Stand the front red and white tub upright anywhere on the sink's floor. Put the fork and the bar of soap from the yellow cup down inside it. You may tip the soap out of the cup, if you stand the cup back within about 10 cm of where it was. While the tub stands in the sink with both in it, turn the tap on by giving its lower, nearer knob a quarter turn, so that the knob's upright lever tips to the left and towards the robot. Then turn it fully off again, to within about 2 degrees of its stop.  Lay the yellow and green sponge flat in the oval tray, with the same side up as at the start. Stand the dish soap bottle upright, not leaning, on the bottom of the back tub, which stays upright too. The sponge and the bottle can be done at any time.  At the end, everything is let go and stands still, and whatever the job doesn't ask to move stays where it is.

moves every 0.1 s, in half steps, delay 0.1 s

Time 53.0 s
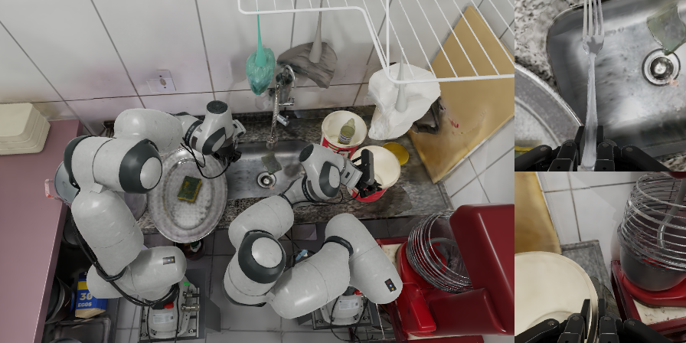C561 R605758375582557492487504401013e490681285 L457779417499600498599501483017e413642334

R496502500 L427452484488482503490
L415450483486480503490
L429458486488484501490
Re496512498 L423458486488486501490
Re494514495 L419460483488484501490
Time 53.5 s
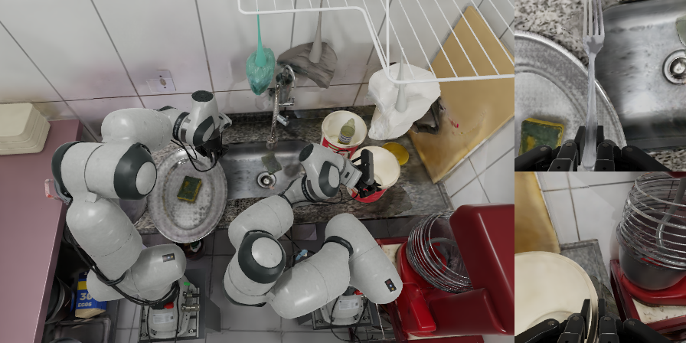C561 R605758375582557491487504401013e490681285 L445773416498600492600502495017e412639329

L407460482486482501490
R502496500 L425466486488486499490
L421468486488486499490
L419468483488486497490
L410468480486484497490
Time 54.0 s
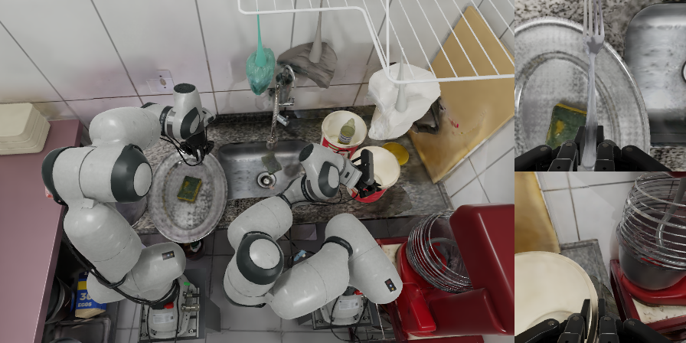C561 R605758375582557491487504401013e489683284 L431768415499599486600502506017e410637326

L427472484490488497490
R468498495498496498490 L453478487492494497490
R439496490498494496490e514524423 L481484488
R425494488499492494490e518530405 L497486488
R412490493501490492490 L499488488
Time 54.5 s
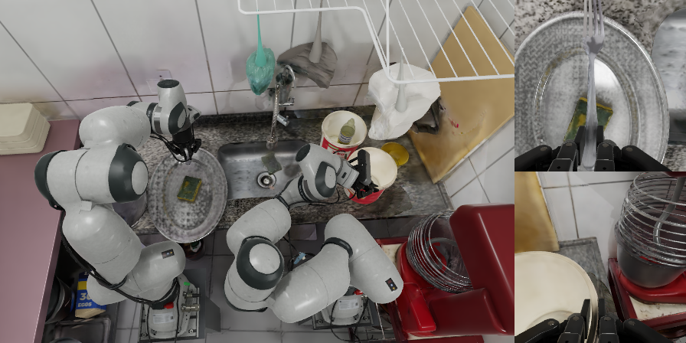C561 R599758374582557491489501401013e491684279 L422766414500599483599502512017e408637324

R412486495503488490490 L499488488
R420486500503490490490 L497488492
R421484506503490490490 L497492494
R420484514503490490490 L496494498
R420482518503490490490 L494500499
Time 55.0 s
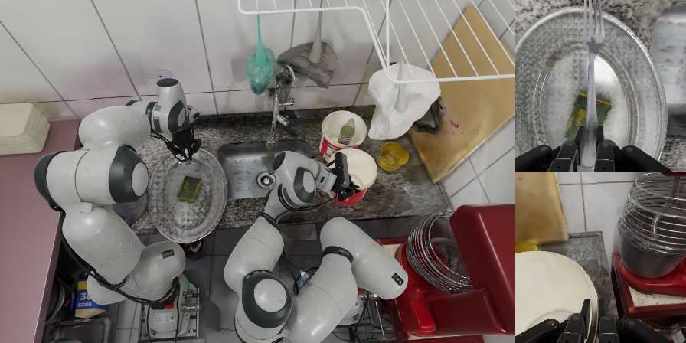C561 R581757373584554498497500400013e495689263 L422764413501598481599501511017e409636324

R419480528503488490490 L496502500
R418480534503486488490e506520479 L496504500
R418480538505486488490e503520486
R443482528505490488490
R444486534505490488490
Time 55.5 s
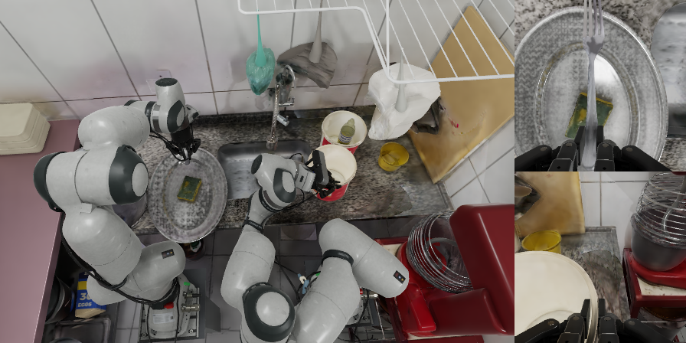C561 R565757379585553506507500400013e497692258 L421764413501598481599501511017e409636323

R441490540505490486490
R433494547505488486490
R430502557503488486490
R431508565503488486490
R443508562503490488490
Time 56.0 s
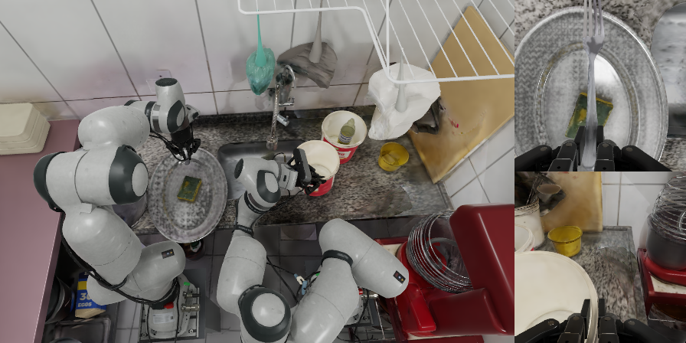C561 R552759385586549515517500401013e496695259 L421764413501598481599501511017e409636323

R441512562503490490490
R437512564505488492490
R438510558505488494490
R430510555506486499490
R422512554506486501490
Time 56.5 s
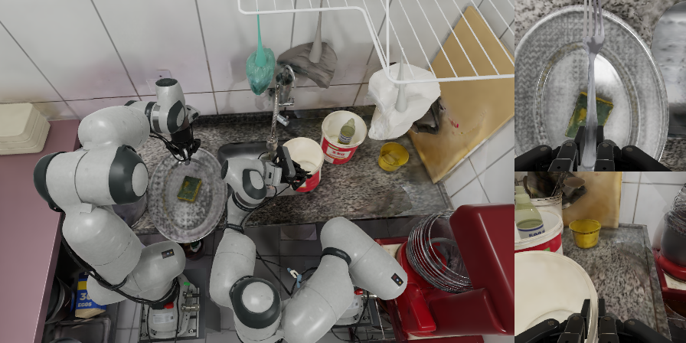C561 R541764393586547520524497403013e492699264 L421765412501598481599501511017e409636323

R426508549506486503490
R419510546506486505490
R413510543505486509490
R424508538507488509490
R416510533507486513490e497488514
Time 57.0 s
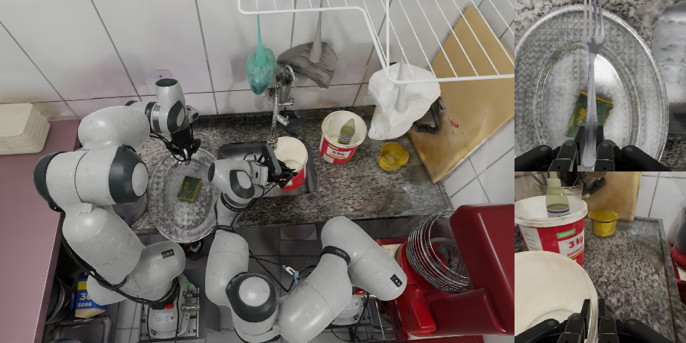C561 R527768398583549526532496405013e491700266 L421765412501598481599501511017e409636323

R410514531504486515490
R404516530504486517490
R402526530504486519490
R402536530504486521490
R404544530504488521490
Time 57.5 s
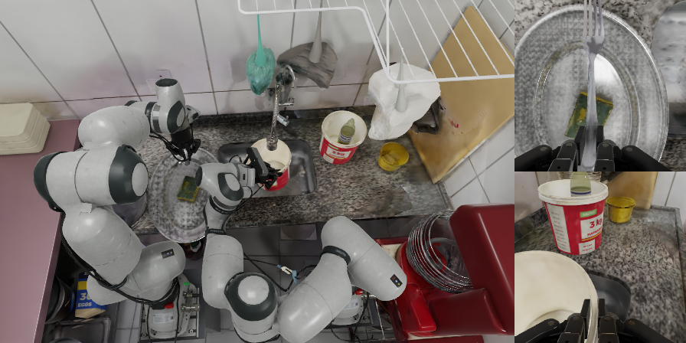C561 R512773399578554533540497408013e490700267 L421765412501598481599501511017e409636323

R429530527504492517490
R437538526504494517490
R441548526506494517490
R443554526506494517490
R453536525507496513490
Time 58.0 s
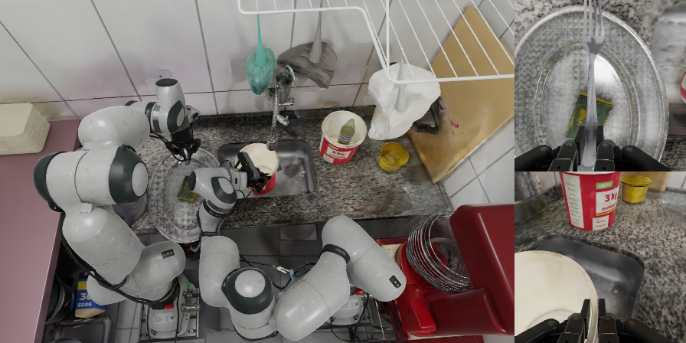C561 R502784400573559535545497411013e489702270 L422765413501598481599501511017e409636323

R461530526509496511490
R465524526509498511490
R467524527511498511490
R469522527511498511490
R471514527511498509490
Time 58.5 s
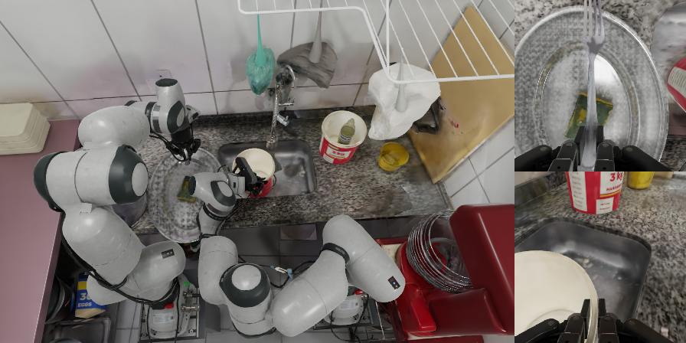C561 R500792400572560535545497411013e488704272 L422765413501598481599501511017e409636324

R473508525511498509490
R471504525511498509490
R471506525509498511490
R471510523509498511490
R471512523507498511490
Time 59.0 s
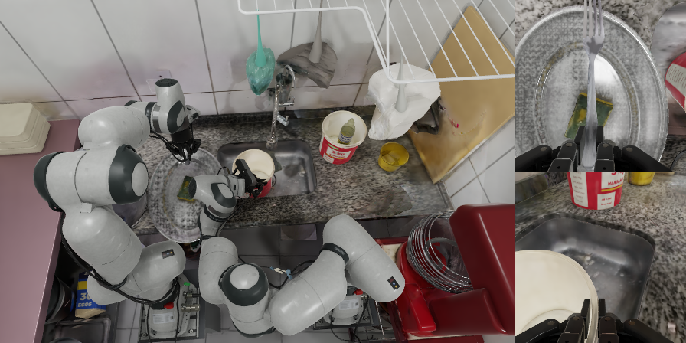C561 R500795400572559536546498411013e488706272 L422765413501598481599501511017e409636324

R472510521507498509490
R472506521507498509490
R472506519507498509490
R472506519507498509490
R472506519507498509490
